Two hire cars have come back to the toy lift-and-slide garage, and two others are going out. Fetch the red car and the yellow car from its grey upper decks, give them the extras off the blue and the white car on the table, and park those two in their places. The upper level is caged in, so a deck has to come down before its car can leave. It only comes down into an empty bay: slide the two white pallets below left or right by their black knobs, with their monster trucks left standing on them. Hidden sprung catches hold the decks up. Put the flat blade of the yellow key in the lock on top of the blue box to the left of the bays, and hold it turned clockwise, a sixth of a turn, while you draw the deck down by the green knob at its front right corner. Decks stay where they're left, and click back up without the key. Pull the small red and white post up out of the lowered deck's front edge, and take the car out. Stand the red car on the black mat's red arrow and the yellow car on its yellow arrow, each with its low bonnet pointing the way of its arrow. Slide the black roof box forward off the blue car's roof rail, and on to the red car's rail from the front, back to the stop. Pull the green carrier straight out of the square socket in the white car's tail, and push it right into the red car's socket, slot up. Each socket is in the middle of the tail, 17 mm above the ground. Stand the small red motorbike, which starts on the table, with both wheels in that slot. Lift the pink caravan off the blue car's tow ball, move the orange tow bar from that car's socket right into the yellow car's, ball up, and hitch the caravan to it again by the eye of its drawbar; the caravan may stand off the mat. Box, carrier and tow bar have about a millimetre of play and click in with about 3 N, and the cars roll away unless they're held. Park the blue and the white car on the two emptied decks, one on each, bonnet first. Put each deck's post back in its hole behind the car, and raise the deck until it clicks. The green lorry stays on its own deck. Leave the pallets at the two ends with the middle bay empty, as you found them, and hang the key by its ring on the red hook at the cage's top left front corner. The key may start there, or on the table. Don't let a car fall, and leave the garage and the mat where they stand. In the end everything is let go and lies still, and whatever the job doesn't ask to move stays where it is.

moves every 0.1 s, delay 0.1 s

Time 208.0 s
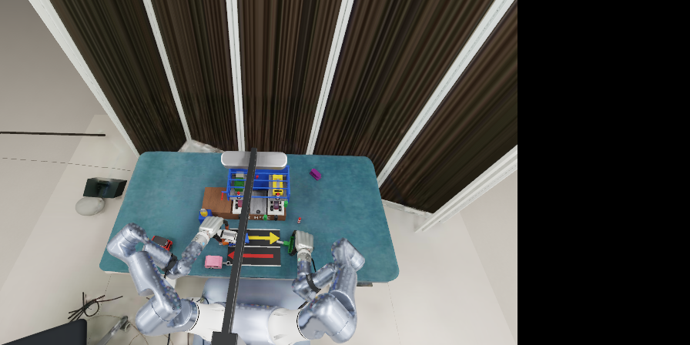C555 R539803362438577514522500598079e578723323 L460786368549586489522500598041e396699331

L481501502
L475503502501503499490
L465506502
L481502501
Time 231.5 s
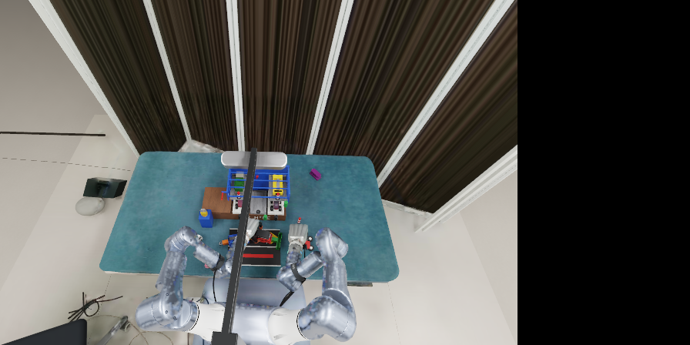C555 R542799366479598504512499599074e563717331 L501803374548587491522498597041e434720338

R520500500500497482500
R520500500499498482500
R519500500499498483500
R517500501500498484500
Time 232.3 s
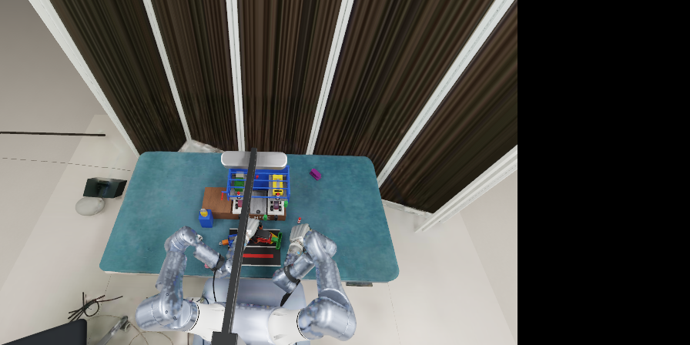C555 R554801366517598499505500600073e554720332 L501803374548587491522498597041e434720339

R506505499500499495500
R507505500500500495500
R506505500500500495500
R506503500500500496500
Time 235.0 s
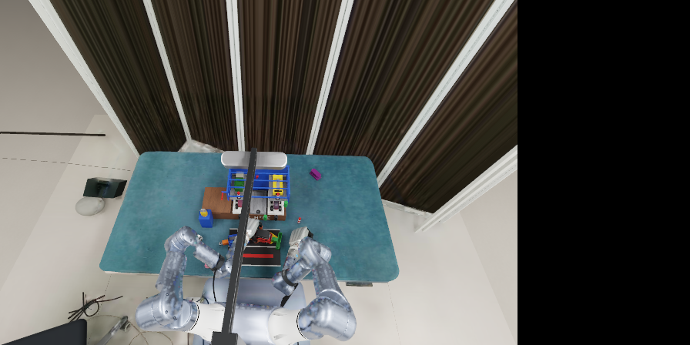C555 R556809366526597499503500600073e551726328 L501803374548587491522498597041e434720339

R501501500501501500465
R501501499500501500465
R501499499500500500491
R501498499500500500492
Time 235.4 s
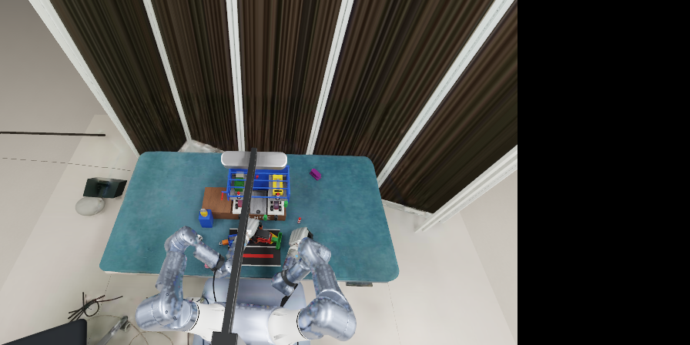C555 R556809366526597499503500600050e551727328 L501803374548587491522498597041e434720339

R501499499500500500492
R501499500501501500492
R501496500
R501493500
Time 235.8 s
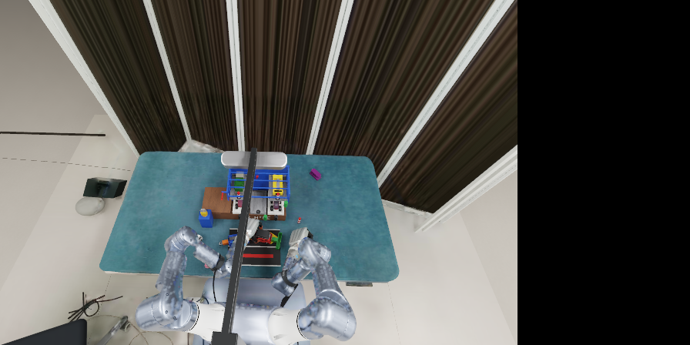C555 R556809365526597499503500600050e551726328 L501803374548587491522498597041e434720339

R502484501
R502476502
R502482502
R502493502
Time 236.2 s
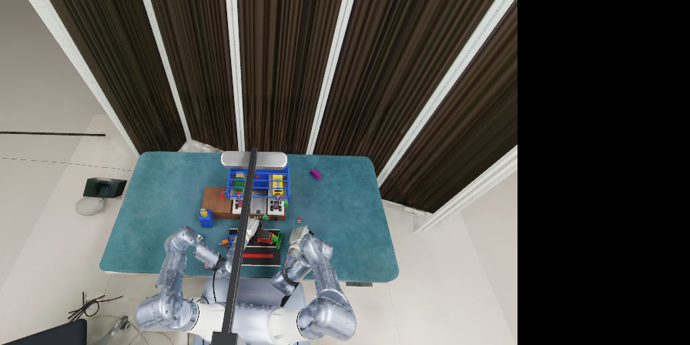C555 R556804365525597499503500600050e552723330 L501803374548587491522498597041e434720339

R502498501
R502498501
R502498501
R502498501
R502498501
R502498501
R501498501
hold
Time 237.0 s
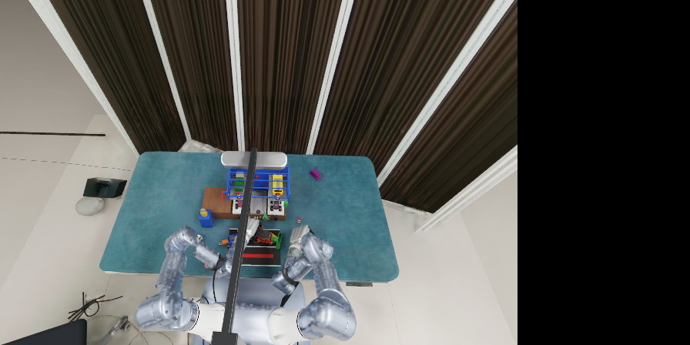C555 R556803365525597499504500600050e552722331 L501803374548587491522498597041e434720339

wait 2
R492497500501501508490
R484494501501502515490
R482492501502502518490
R482492501502502519490
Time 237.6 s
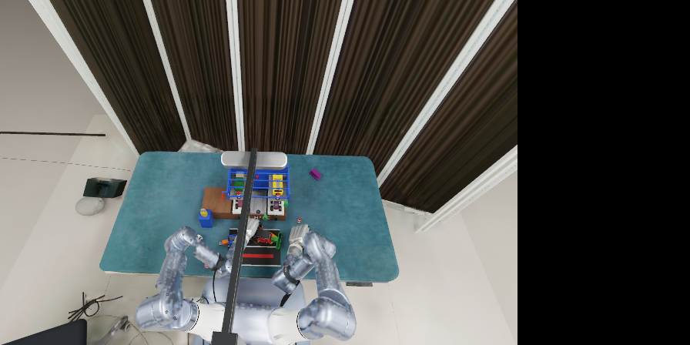C555 R552801366512599501505499600050e555720331 L501803374548587491522498597041e434720339

R482492500501503518490
R482492501502503518490
R481493500502502519490
R482494499501502519490
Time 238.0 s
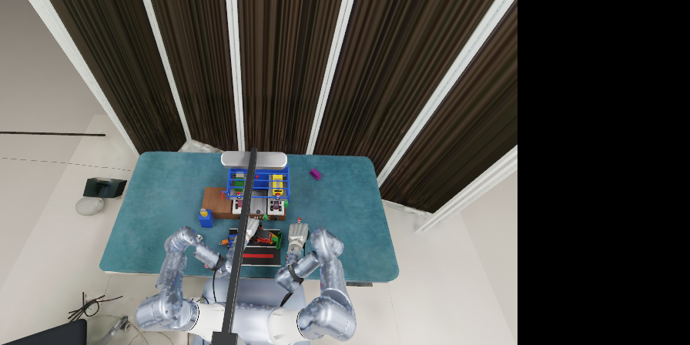C555 R544797367485599505510496599050e561717332 L501803374548587491522498597041e434720339

R482493500501502519490
R482493500501503518490
R481493500502503518490
R480494500502502519490
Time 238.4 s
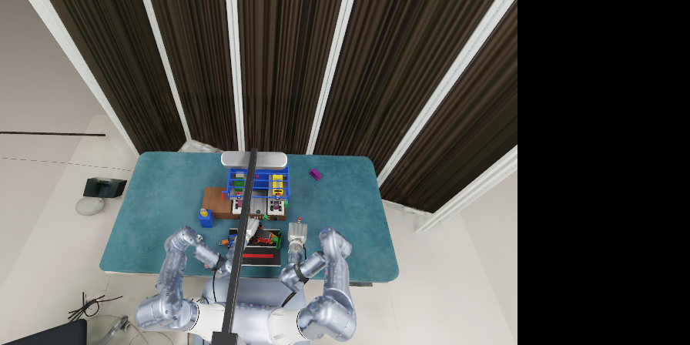C555 R536794367459591509515496599050e567715331 L501803374548587491522498597041e434720339

R482494500501502519490
R483493500501502518490
R489496500501501510490
R490498499501501509490
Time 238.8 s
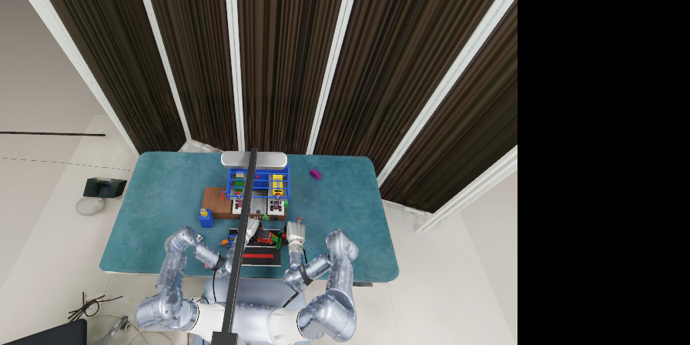C555 R529791368439578513518497598050e572716329 L501803374548587491522498597041e434720339

R487498500501502513490
R488499499500501512490
R493500499500501506490
R496504500500501503490
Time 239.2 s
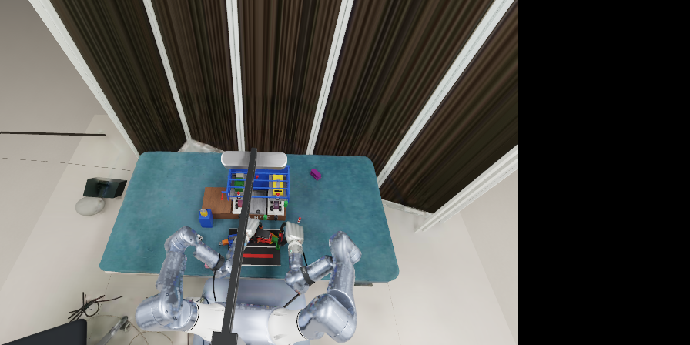C555 R525790368428568516520499598050e574718327 L501803374548587491522498597041e434720339

R496506500500500503490
R496508499500500504490
R497509499500500504490e503510494
R497509498500500503490
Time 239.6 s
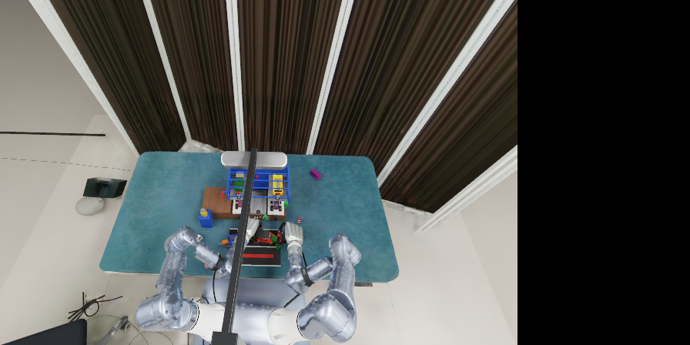C555 R523792368425564517521499598050e575720326 L501803374548587491522498597041e434720339

R497507498
R497504498
R498502499
hold
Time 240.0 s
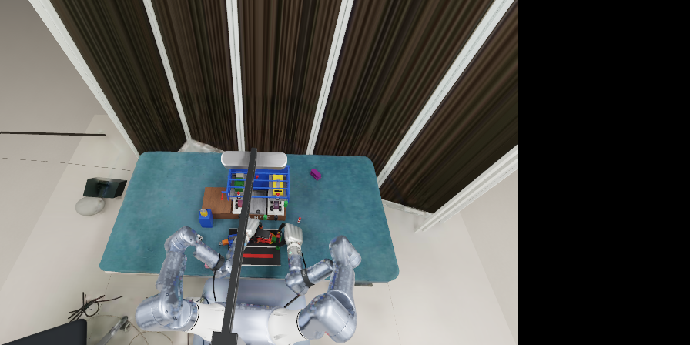C555 R523794368424563517521499598050e575722325 L501803374548587491522498597041e434720339

R499501499
R499501499
R499501499
R499501499
R499501499
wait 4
R499505500499502501490
R498509500498504501490
R497508500499503501490
R496505501500501502490
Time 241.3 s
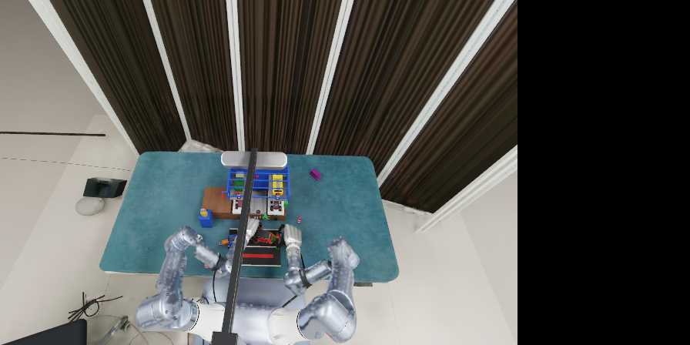C555 R522796368424562518524501597050e574724324 L501803374548587491522498597041e434720339

R499503501502500508490
R501503500503499514490
R504505498503499515490 L503500498
R505506497502499515490 L503500498
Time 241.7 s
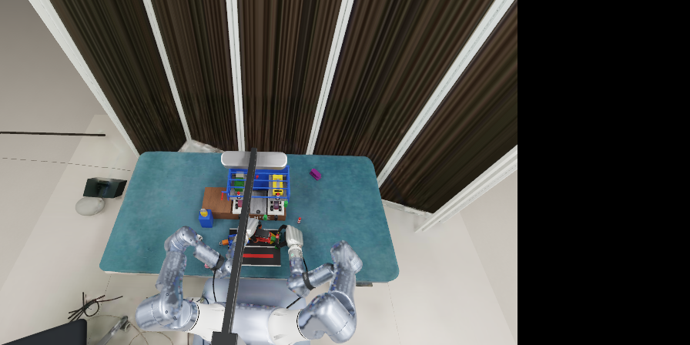C555 R522797369416550522525500597050e577726321 L500802375548588492522498598041e434720339

R503505497501499510490 L503500498
R503506498501498507490 L503500497
R504504500502499509490 L502500498
R503504499502499505490 L502500498
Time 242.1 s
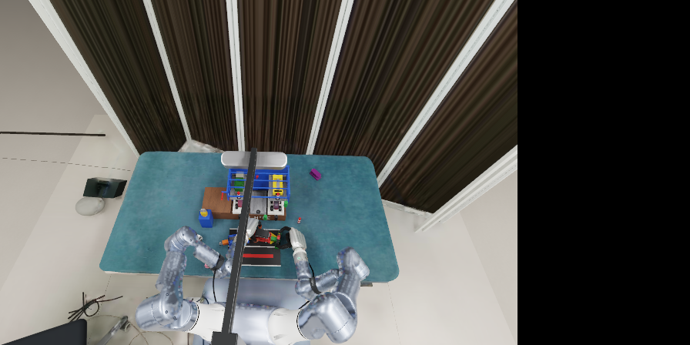C555 R524799368409534522524502597050e582728316 L500802375548588492522498598041e434720339

R502504499 L503500498
R500502500 L501500499
L501500498
L502500498
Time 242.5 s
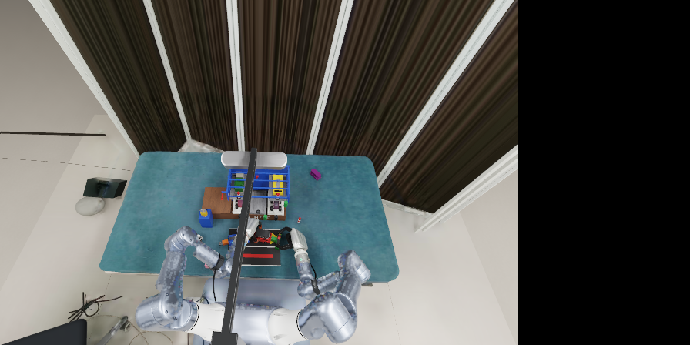C555 R524800368408531522523500597050e583729315 L500802375548588491522498598041e434720339

L502500498
L502500498
L502500499
L502500499
L502500498
L502500498
L501500499
L501500499
L502500499
L502500499
R500501499499500500523 L501500498499500499522
R500501499499500500523 L501500498499500499522
R500501499499500500511 L501501499500500500510
R500498501501500500505 L499500502501499500505
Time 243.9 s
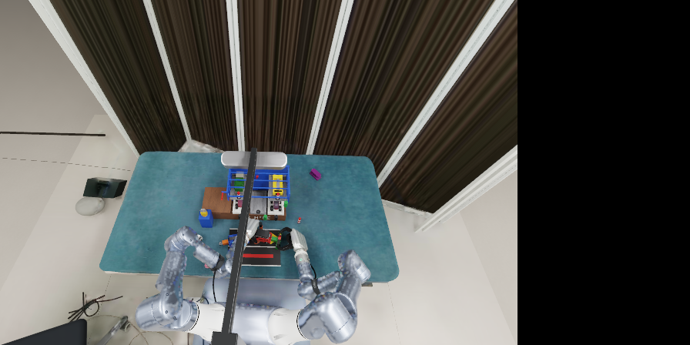C555 R524801367408531522524502597061e583729315 L501803374548587490522499597050e434720339

R500498501
R500498501 L499499502
R500498501 L498499502
R500497501 L498499502
R500498501 L498500502
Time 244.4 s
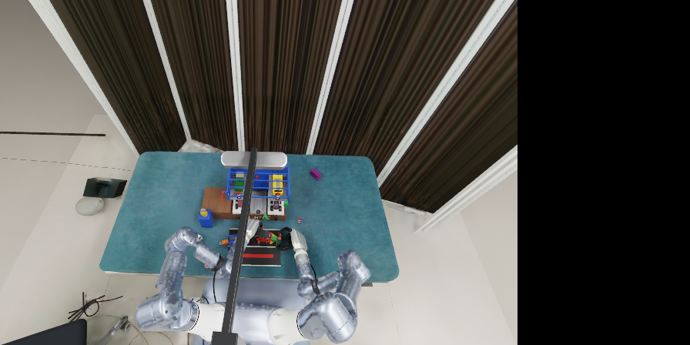C555 R524801367408531522524501597062e583729315 L501803374548587491522498598051e434720338

R506488499500500500522 L495489502
R512477498500500500522 L490477503
R512473500503496496511 L479475506
R507475500506491492500 L470480506
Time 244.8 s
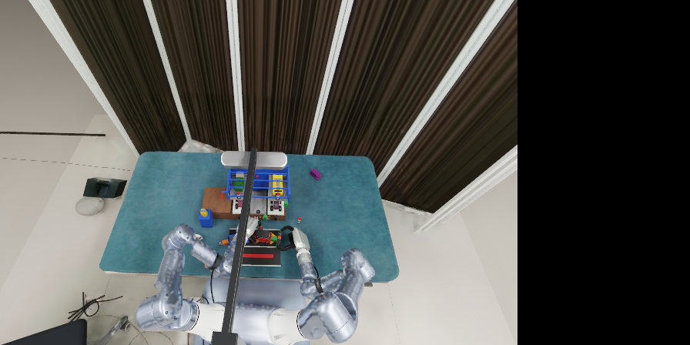C555 R527795367408532521522501597080e586725315 L499797374549587490523498597051e431717340

R502483500505493494500 L476489504
R500491501504494495500 L474493503
R497494501505492493500 L468493500
R496493502506491492500 L461493501
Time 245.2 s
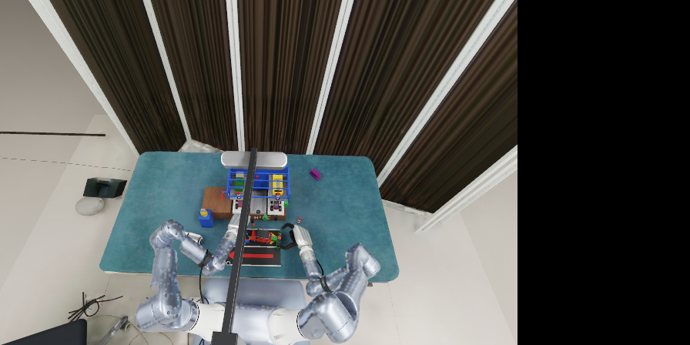C555 R527790366409540513512493599080e588719318 L489792375549587491522498597051e422711340

R494494503506489491500 L478495501
R493495503508487489500 L492499501
R492495503508486488500
R492495503508486489500
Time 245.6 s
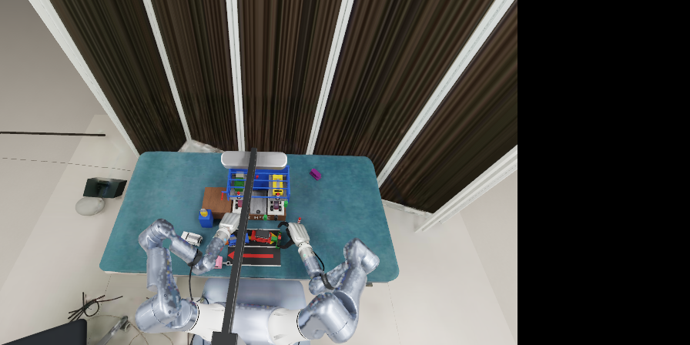C555 R524788367414552503493484598080e586715321 L481791375548587491522498598051e416708340

R492494503508486489500
R492495503508486488500
R491494503508486488500
R492494503509486489500
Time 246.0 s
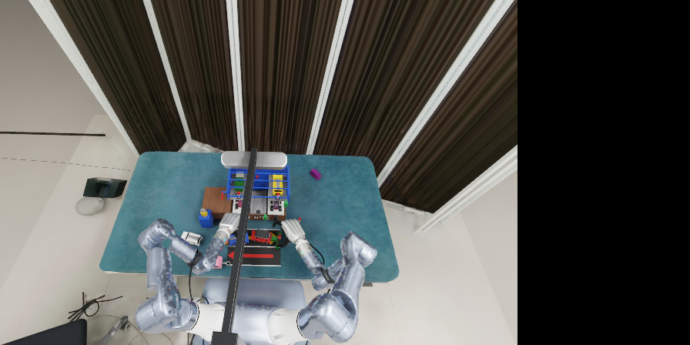C555 R521787368425566492471477593081e583710325 L481791375548587491522498598051e416708340

R492494503509486489500
R492495504508486488500
R491494504508486488500
R491493504508486488500
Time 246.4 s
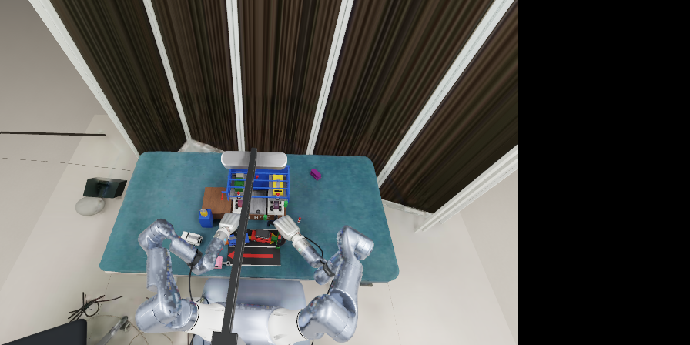C555 R517785368439578487449474582081e579704329 L481791375548587491522498598051e416708340

R491493503508486489500
R492493504508486489500e492483505
R492494504508487488500
R492494505509487488500
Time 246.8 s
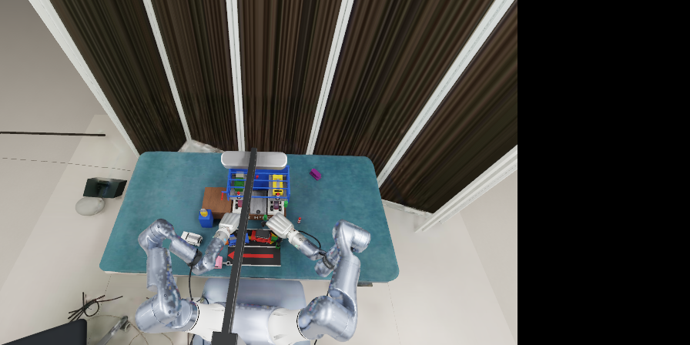C555 R513783369456589485429477567081e575697332 L481791375548587491522498598051e416708339

R490493504508486489500
R491494504508486488500
R492493505509486488500
R492493505508486489500
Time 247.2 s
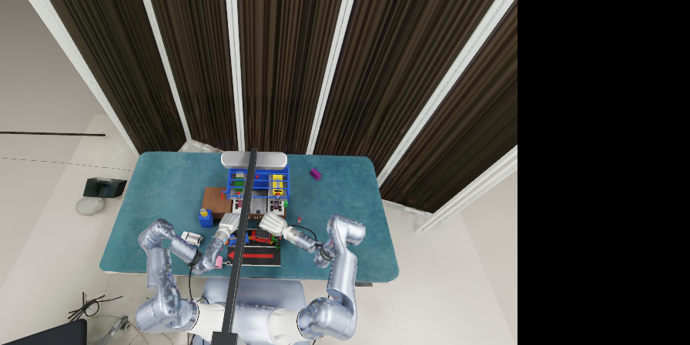C555 R509781371475596488414484549081e569690334 L481791375548587491522498598051e416708339

R492494506508486488500
R492495505508488489500
R495496503505492493500
R497500502503495496500
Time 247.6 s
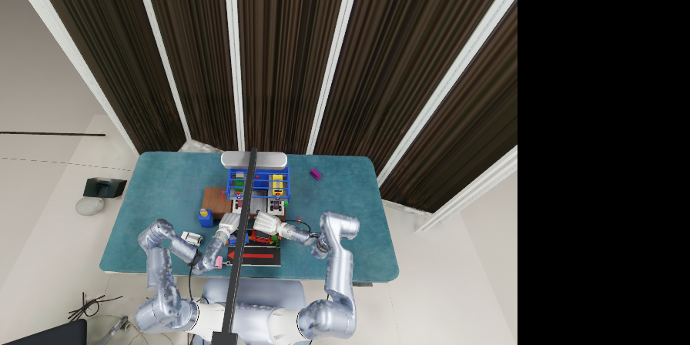C555 R506779372491599495405493532081e563684335 L481791375548587491522498598051e416708339

R498504503503495496500
R497506501503495496500
R496506500503495496500
R496505500502496497500
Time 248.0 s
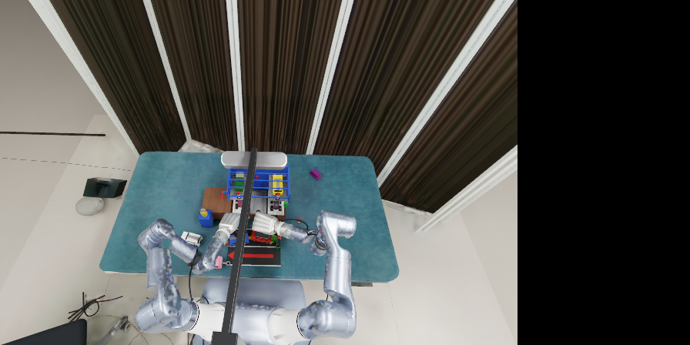C555 R505781373497600498403498525081e561683336 L481791375548587491522498598051e416708339

R498502500501498498500
hold
hold
hold
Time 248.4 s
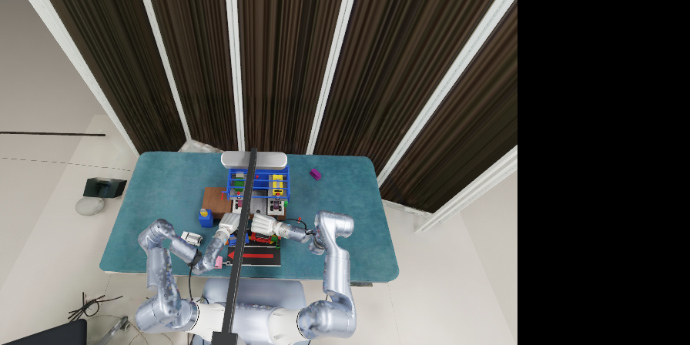C555 R505782373500600500403500523081e560684336 L481791375548587491522498598051e416708339

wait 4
R500512500500499500500
R500525500500497500500
R500532498500496500500
R499529498500497500500
R499519498
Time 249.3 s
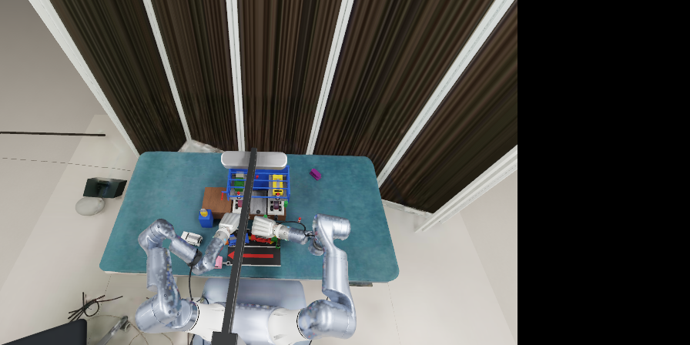C555 R505791373501600500402501519081e559692337 L481791375548587491522498598051e416708339

R499512498
R499510499500499501500
R499508498
R499505499
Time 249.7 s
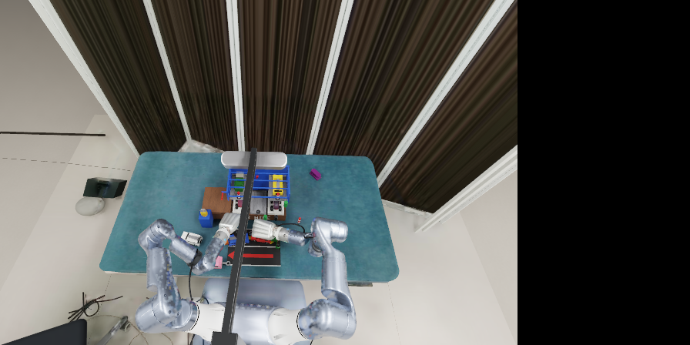C555 R505796373501600500402500518081e559697337 L481791375548587491522498598051e416708339

R499502499500499501471
R499501499499499501471
R499501499499500500490
R500501499500500500493
